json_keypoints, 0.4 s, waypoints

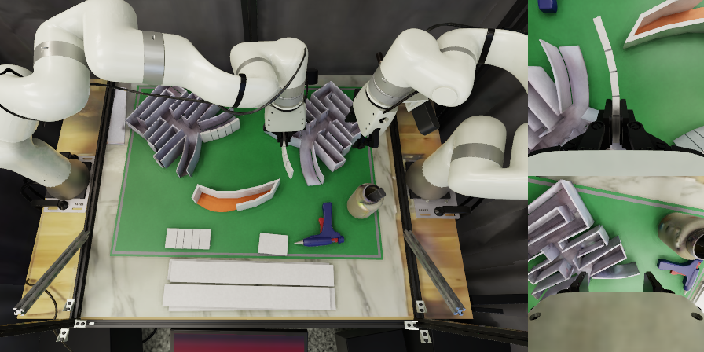R 62 -278 198, -6 14 -99, -99 -16 4, 68. L 77 -103 126, -19 -1 -98, -4 100 0, 7. Camera -332 -57 970, 34 1 -94, 0 -100 -1
{"right": {"points": [69.6, -294.7, 316.3, 106.0, -271.5, 196.0, 18.8, -285.4, 199.3]}, "left": {"points": [99.3, -102.6, 243.4, 76.4, -90.0, 125.6, 77.5, -116.9, 125.5]}}

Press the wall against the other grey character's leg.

{"right": {"points": [126.4, -310.7, 279.1, 152.1, -269.6, 160.4, 76.6, -318.8, 161.3]}, "left": {"points": [99.1, -137.1, 241.0, 76.3, -128.2, 123.1, 77.3, -148.2, 123.1]}}
